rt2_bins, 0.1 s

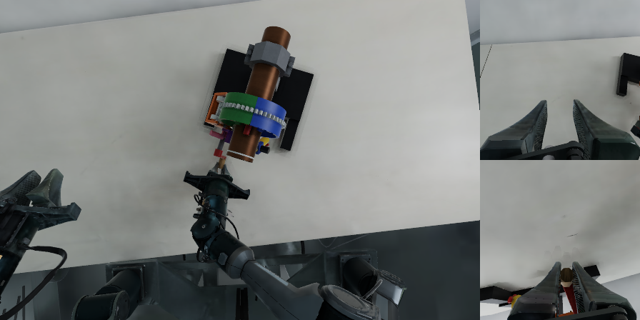R 290 45 37, 59 -4 -80, 34 92 21, 15. L 291 316 292, 74 3 -67, 4 -100 -1, 34. Camera 296 -17 696, 2 1 -100, -5 -100 -1

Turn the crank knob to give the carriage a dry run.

0 130 133 130 132 127 128 255 128 128 128 128 128 128 167
